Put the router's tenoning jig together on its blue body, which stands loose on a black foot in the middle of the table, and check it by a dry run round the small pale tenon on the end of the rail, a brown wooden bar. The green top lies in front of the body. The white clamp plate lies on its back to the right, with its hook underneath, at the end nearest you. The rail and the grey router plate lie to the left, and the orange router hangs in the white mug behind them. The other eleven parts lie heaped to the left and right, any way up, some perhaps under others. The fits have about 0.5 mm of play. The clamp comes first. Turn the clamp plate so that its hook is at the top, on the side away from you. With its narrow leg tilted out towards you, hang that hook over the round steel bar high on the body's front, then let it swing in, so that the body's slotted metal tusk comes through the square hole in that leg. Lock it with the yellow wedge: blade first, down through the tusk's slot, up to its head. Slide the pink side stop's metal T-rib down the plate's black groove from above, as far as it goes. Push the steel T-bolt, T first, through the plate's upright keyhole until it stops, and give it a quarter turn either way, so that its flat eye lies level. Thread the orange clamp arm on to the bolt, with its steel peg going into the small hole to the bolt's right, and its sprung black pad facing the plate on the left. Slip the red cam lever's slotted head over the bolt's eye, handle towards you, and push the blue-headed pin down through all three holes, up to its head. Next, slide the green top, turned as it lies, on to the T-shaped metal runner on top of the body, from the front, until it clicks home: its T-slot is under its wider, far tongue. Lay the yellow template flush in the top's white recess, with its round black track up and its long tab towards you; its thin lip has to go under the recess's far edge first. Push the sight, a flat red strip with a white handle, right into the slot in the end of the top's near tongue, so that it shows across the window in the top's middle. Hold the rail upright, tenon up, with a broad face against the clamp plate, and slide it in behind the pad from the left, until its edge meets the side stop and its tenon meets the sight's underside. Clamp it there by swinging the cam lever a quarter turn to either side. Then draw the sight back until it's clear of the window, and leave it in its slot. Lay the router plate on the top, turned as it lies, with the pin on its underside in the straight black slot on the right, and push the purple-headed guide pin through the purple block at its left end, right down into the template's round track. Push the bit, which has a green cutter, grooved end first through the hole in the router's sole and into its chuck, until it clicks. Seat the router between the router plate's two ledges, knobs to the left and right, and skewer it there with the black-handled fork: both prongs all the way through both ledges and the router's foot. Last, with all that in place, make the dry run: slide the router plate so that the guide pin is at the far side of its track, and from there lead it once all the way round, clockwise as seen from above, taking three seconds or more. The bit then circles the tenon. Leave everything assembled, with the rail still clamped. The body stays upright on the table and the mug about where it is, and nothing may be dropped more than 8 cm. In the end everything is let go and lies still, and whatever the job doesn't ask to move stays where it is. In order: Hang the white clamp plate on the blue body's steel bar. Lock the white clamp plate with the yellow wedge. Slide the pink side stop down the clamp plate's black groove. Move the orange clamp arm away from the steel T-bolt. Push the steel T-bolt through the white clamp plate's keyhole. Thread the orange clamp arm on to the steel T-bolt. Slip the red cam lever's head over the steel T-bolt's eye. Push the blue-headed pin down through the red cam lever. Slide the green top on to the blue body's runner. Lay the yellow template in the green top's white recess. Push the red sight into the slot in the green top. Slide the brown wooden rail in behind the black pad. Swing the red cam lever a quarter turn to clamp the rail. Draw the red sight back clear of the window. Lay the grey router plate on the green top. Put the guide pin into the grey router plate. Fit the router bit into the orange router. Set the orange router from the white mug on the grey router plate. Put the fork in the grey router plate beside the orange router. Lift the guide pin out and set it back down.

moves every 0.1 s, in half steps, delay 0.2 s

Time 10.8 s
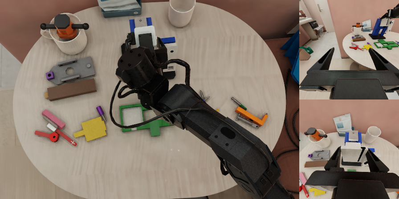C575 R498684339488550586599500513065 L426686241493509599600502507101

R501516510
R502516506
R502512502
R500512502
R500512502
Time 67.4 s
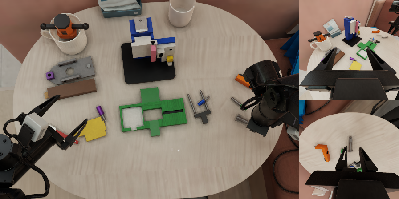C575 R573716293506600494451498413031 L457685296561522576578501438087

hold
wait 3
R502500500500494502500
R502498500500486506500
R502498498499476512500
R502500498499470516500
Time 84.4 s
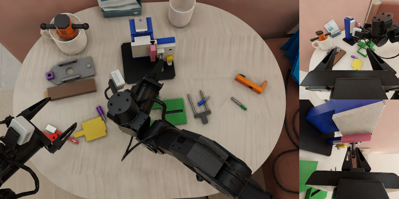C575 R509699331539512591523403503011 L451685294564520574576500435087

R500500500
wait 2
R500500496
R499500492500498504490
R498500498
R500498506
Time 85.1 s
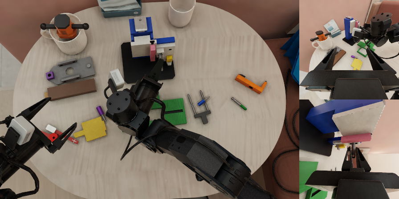C575 R509699332539512591525403502011 L451685294564520574576500435087

R500498506
R500500504
R500502502
R498502504
R496502504
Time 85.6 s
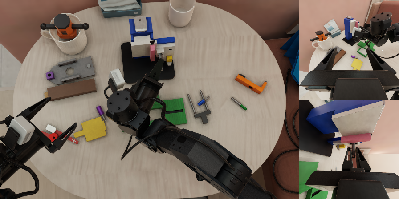C575 R509699332538513592525403503011 L451685294564520574576500435087

R496502502
R496500502
R498498502
R500498504
R502498504
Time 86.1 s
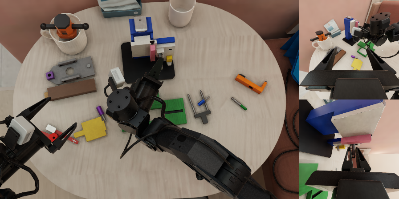C575 R509699333539513591525403503011 L451685294564520574576500435087

hold
R498500504
R498502504
R498500506
R498500504
R500500500500500500490
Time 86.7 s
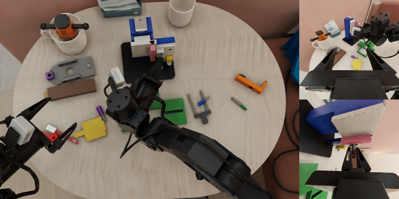C575 R509699333539513591524403503011 L451685294564520574576500435087

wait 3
R500498500497502520490
R498496500495504540490
R500492500491502551490
R500492500490500563490
R502494498489498573490
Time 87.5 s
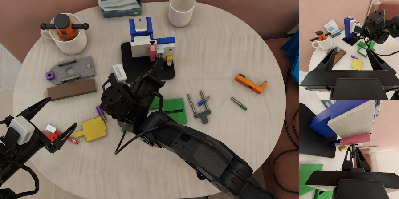C575 R509699333536525590549413504011 L451685294564520574576500435087

R504496496489500579490
R502496496489500581490
R504494496491500582490
R504496496491500580490
R504496496491500578490
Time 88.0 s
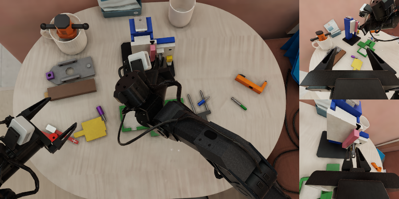C575 R509699333508550586595469509011 L451685294564520574576500435087

R506496496494500562490
R506498496495500550490
R506498496496500534490
R504500496497500520490
R506500498499502508490
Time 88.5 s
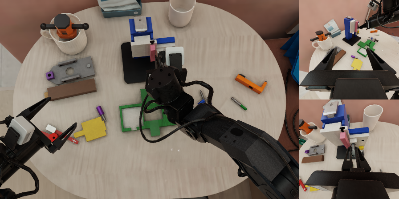C575 R509699333479552583597522510011 L451685294564520574576500435087

hold
hold
hold
hold
R500498498500500500515
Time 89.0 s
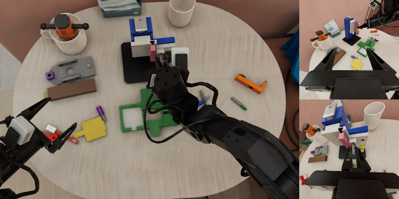C575 R509699333478551583596526510011 L451685294564520574576500435087

R500498500500500500515
R500498500500500500511
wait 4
R503494488
R506488476
R518480467498504498500
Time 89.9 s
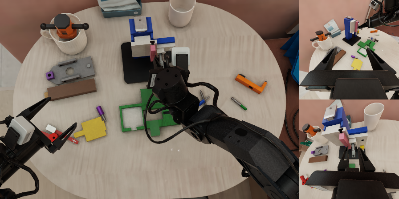C575 R510699332478551583596526510024 L451685294564520574576500435087

R529472462498508498500
R564478468494520496500
R596488476491530491500
R615504481489536487540
R625516484489540487540
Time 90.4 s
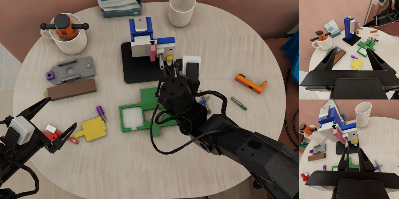C575 R521696324490556582597522496024 L451685294564520574576500435087

R623534482487538487540
R621544482489536487540
R615554483489536487529
R609562483491534487513
R591562486493528488500
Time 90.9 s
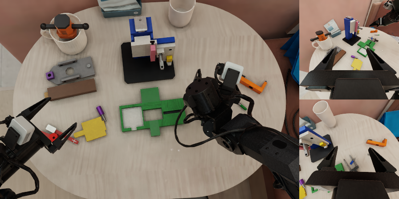C575 R551704320523563574592511462097 L451685294564520574576500435087

R581564485491524487500
R557550492495516492500
R542540495496512494500
R524528502498506496500
R516522505
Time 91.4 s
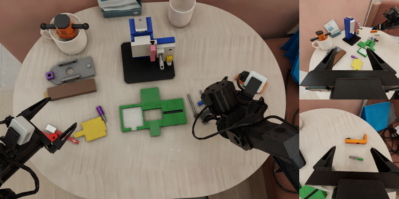C575 R568716318540564565584501446100 L451685294564520574576500435087

R510516507
R506512504
R504508502
R502504502
hold
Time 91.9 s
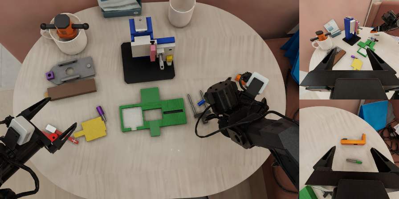C575 R570720319542564564584501445100 L451685294564520574576500435087

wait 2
R511516517498500502500
R520530531498498504500
R522530530
R517524523
R507516516
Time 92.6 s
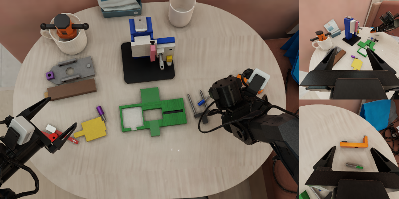C575 R574724323541565564584501446100 L451685294564520574576500435087

R503512512
R504506506
R504504506
R502502504
hold
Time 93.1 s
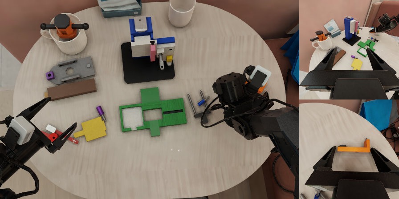C575 R575726325541566564584501446100 L451685294564520574576500435087

R498500502500500500460
R498500502500500500460
R498500500500500500460
R498500500500500500460
R500500500500500500460
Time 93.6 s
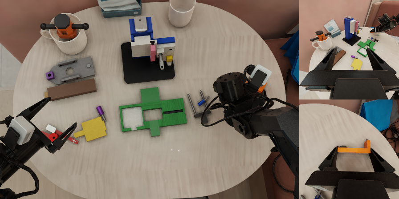C575 R575726326541565564584501446083 L451685294564520574576500435087

R500500500500500500460
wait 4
R498484500
R498468500502500502490
R486452501504496502490
R472442504504492502490
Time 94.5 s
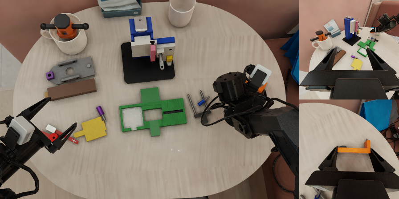C575 R575725325541566562584499446083 L451685294564520574576500435087

R432446500504480502490
R398450495504470502490
R372456490502464502490
R364456489502462502490
R362456489502460502490
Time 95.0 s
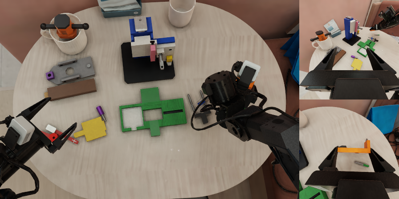C575 R558715324529566569592501461083 L451685294564520574576500435087

R362456489504460500490
R364458489504462500490
R367462487502462502490
R383468488502466502490
R396470491504472502490
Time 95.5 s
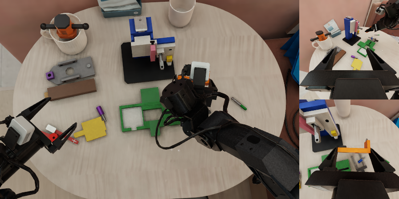C575 R524705321503565576600501495083 L451685294564520574576500435087

R428478499502480500490
R449486507502486500490
R477492517
R493496522
R499498518
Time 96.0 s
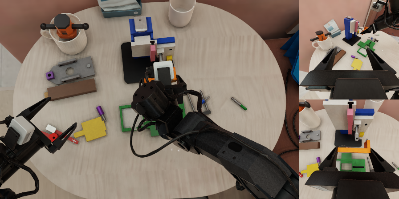C575 R508700321490564576599501512083 L451685294564520574576500435087

R501498514
R499498508
R500498504
R502496502
hold
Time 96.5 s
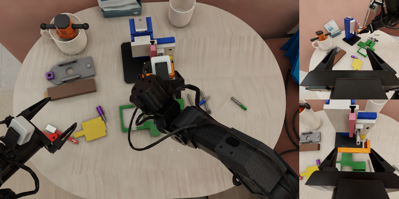C575 R507701323491565576599501512083 L451685294564520574576500435087

hold
hold
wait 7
R500500506
R501500512500502502490
R501502512
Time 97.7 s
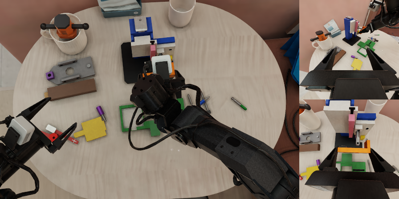C575 R508700324490564576599501512083 L451685294564520574576500435087

R499506508
R498506506
R500506506
R499506508
R499504508
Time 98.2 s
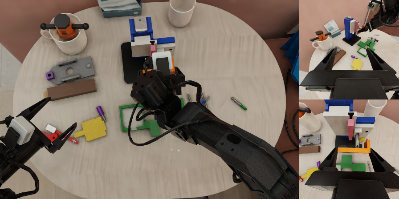C575 R508700326490564576599502511083 L451685294564520574576500435087

R500504506
R500504506
R500504506
R497504512
R497502514
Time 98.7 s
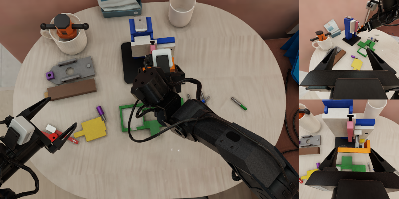C575 R508700327490564576599502511083 L451685294564520574576500435087

R497502510
R499504510
R499502514
R499502510
R497504510
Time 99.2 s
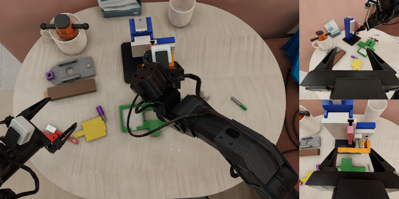C575 R507700330490564576599502511083 L451685294564520574576500435087

R497504512
R499504512
R499502512
R497502512
R497502510
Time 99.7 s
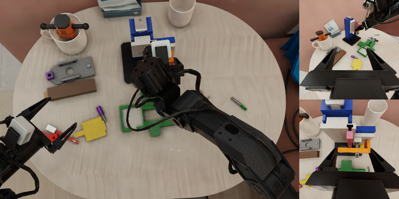C575 R507700332490565576599502511083 L451685294564520574576500435087

R500502506
hold
hold
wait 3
R500500502500500502515 L496502502500500506460
R500500502500500502515 L492504503499498510460
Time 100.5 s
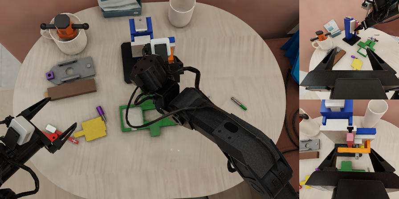C575 R507700333491565576599501511083 L451685294564520574576500435087

R503492490500500500512 L490506501497498512460
R504490470 L488508501497498516466
R509478460498498500500 L480516499494500524478
R509470456498494504500 L476520498492504532492
R535474460495486510500 L472524500488506533500
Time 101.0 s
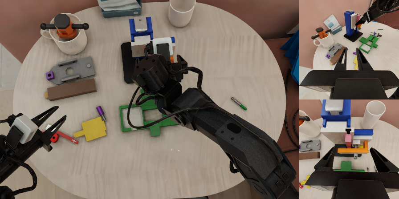C575 R508698331490564576599502511096 L449689294561532573574509434020

R556478464495478516500 L470524500488510535500
R586480466501476518500 L468530498484514537500
R595480462505472522500 L468532498482518535500
R599482454513468521500 L466536500480524533500
R605482453519466519500 L462540498478530533500
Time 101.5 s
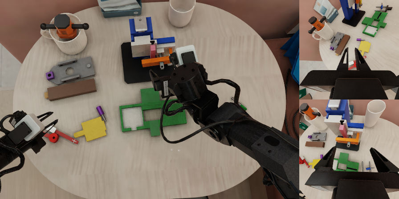C575 R520693323464561570593517533096 L442697293554559560560524423019

R605484451527466518500 L462540498476536529500
R607484453533468514500 L462540498474540522500
R597490454534470508500 L460542499475546516500
R589494460534474506500 L458544497475550512500
R568498468526482504500 L458544497476550502500
